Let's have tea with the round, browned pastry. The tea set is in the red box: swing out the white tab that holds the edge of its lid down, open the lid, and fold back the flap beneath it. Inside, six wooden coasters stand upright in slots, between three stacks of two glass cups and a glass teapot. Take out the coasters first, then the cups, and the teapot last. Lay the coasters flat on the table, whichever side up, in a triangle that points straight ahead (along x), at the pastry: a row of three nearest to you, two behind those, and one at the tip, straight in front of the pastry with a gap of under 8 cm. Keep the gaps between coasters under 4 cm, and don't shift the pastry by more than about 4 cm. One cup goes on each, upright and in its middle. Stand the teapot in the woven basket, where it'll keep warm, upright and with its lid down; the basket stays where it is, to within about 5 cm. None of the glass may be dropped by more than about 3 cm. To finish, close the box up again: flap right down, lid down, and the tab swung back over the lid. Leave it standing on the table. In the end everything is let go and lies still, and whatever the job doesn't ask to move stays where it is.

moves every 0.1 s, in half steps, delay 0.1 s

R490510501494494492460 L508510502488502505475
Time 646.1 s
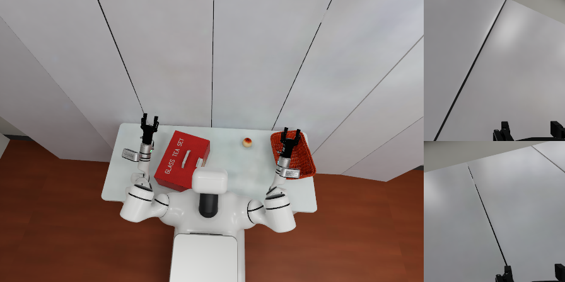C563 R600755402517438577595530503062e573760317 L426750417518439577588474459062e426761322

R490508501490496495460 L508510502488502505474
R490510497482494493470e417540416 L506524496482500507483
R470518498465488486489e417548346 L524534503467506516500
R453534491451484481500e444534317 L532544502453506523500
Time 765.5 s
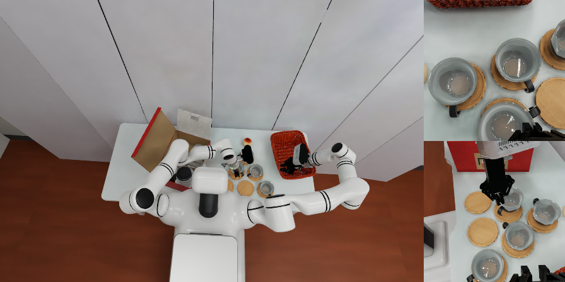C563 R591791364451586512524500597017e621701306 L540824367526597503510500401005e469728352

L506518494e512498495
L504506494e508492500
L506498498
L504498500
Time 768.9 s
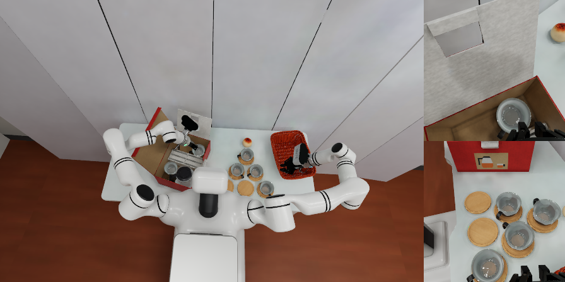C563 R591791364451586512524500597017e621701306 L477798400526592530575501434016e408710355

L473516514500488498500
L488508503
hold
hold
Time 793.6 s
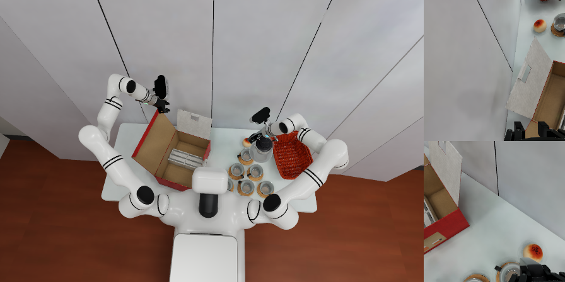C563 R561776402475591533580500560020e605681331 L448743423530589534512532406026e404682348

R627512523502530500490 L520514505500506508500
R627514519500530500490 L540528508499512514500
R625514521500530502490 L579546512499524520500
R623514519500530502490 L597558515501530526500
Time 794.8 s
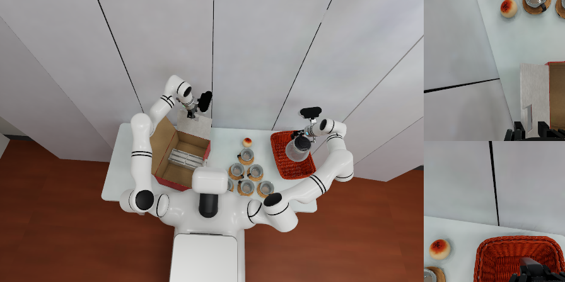C563 R615783411493591541599500516020e612691326 L479764428510596527469529409026e440689363

L498498504
L498498502
hold
hold
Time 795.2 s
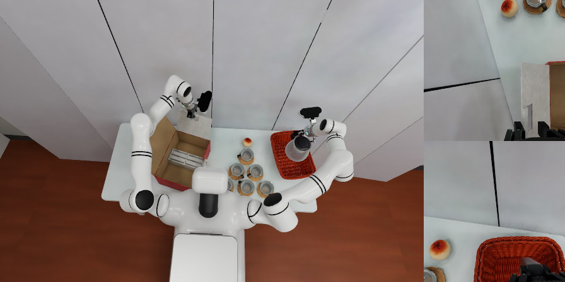C563 R615783411493591542599500516020e612691326 L479764428510596527469529409026e440689363

hold
hold
R500520500
R500540500
R500568496 L500514506
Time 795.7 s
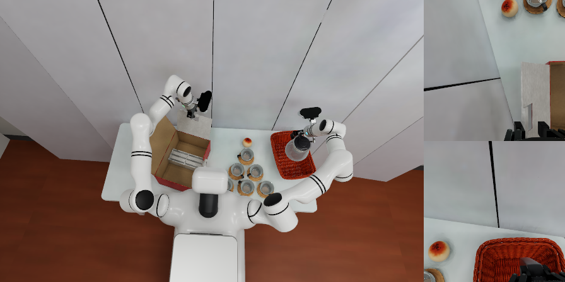C563 R614786411493590542599500516020e612694327 L479763428510596528469529409026e440690363

R500584496 L503528510
R498592494 L504538508
R496590494 L506540506
R498572496 L504536506
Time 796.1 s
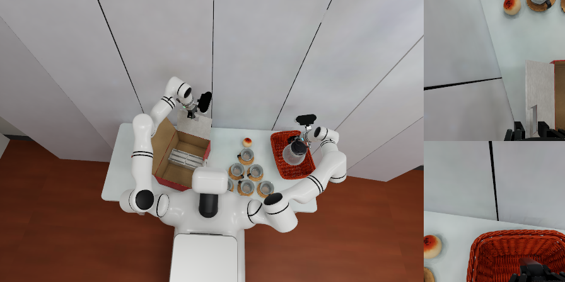C563 R615801411494590542599500516020e611702329 L479768430510595528470530409026e441692363

R496556496 L504532504
R496536500 L504520502
R496526498 L502510498
R498514498 L502504498
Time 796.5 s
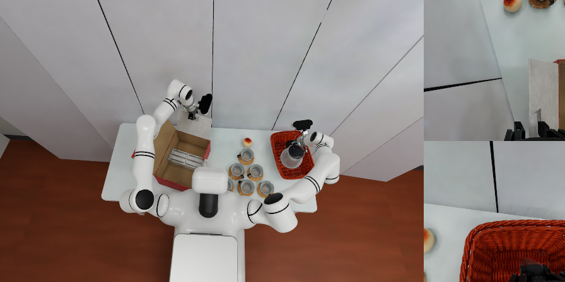C563 R615811411493591542599500516020e610709331 L479773431510596528470530409026e443695364

R498506498
hold
hold
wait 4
R500502500498500500515 L500500500500500502481
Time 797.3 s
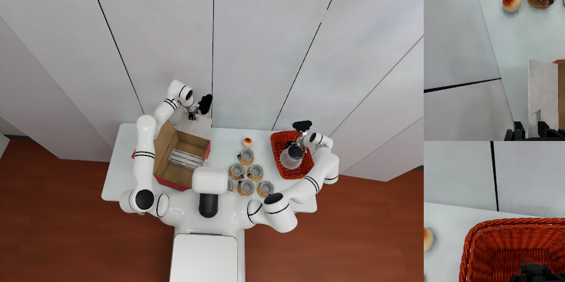C563 R615812411493591542599500516020e609711331 L480773431510596528469529409026e443695364

R500504500498500500515 L500500500500500500481
R498502502500500500513 L500500500500500500489
R496504498 L500500500
R498480498 L493492478494500502500
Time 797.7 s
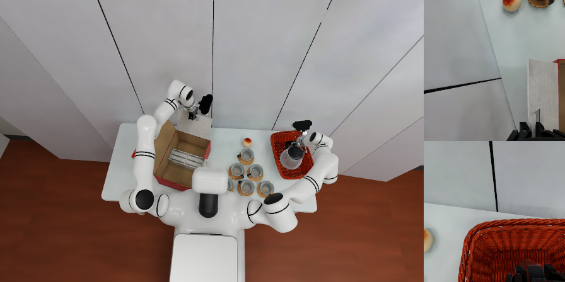C563 R614812412493590542599500516033e610709331 L480773431509596528469529409012e443694364

R502456496 L486486457486500505500
R508420498 L474486427480500507490
R508402496 L469488412476500507504
R516386491 L463502402472498508500
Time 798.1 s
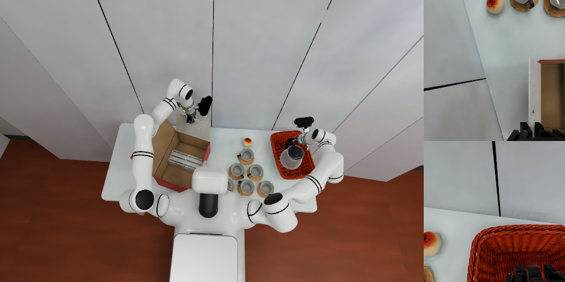C563 R614801411493591542599501515033e611703329 L477771421506598518468519407009e441693364

R517382485 L463516404474498509500
R519404485 L465532410474500509500
R515430487 L465544410472500510500
R505468490 L467562418478498507500
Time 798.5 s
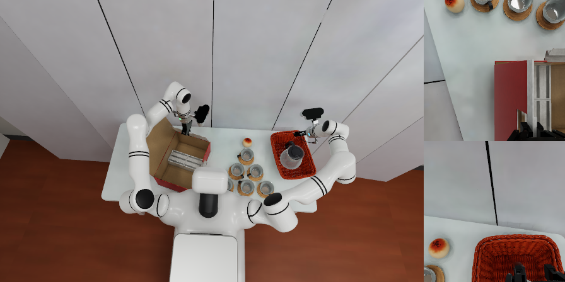C563 R617779408493591542599500515033e613689324 L470776400500600498467498405011e434694363

R502488496 L470574424484498507500e462550500
R498502496 L475584439488500505490e468558498
L477590449488500505500
L484580465492500502500
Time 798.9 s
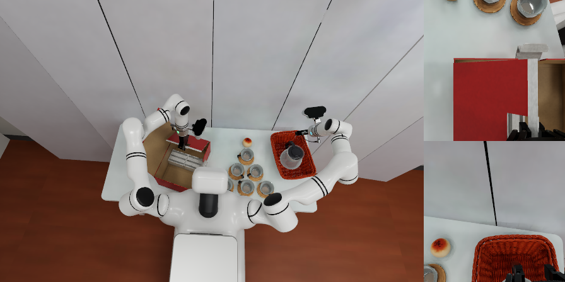C563 R617778408494591542599500515033e613687323 L465791387496599488468487406013e429702363

L491562478494500502490
L495548490
L498540494496498502490
L500538496
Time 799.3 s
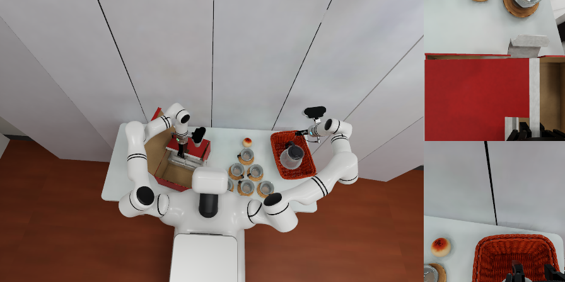C563 R617778408493591542599500516033e613687323 L464801384495599485468484407012e429709363

L500540496496500500504
L500526498
L500510500
hold
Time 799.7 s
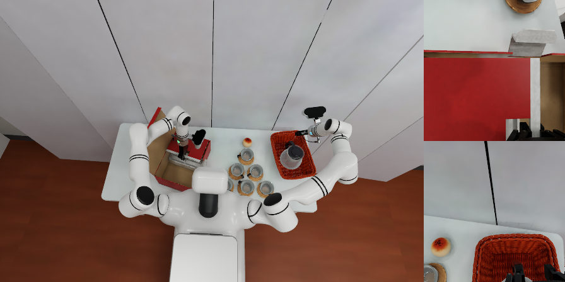C563 R617778408493591542599500515033e613687323 L464806383495598483468482407011e430712363

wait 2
L500506500
L500512500
L500516498
L500516498
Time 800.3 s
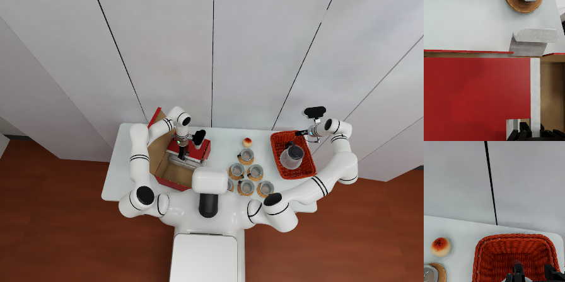C563 R617778408493591542599500515033e613687323 L464808383495598483468482407011e431713363

L500514498
L500514498
L500510498
L500506498
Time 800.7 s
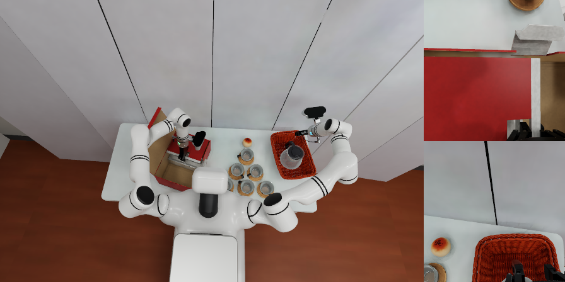C563 R617778408493591542599500515033e613687323 L464810383495598483468482407011e431714363

hold
L500500500
hold
L500498500
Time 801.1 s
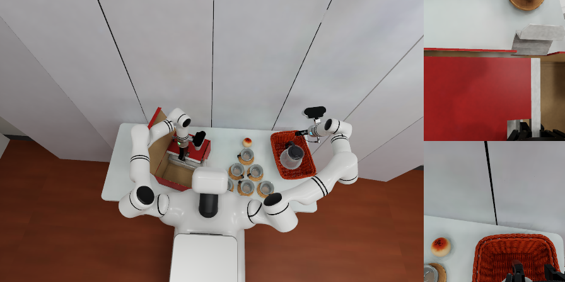C563 R617778408493591542599500515033e613687323 L464810383495598483468482407011e431714363

hold
L500498500500500500514
L500500500500500500514
L500500500500500500510
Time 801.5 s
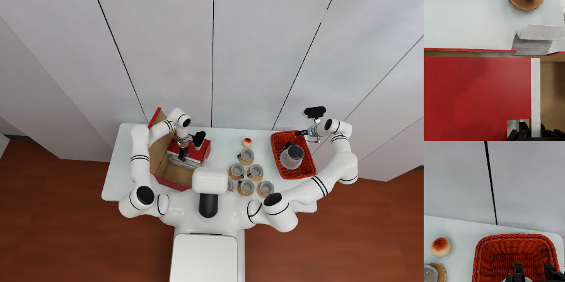C563 R617778408493591542599500515033e613687323 L464810383495598483468482407018e431714363

hold
hold
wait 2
L502474504
L502450508
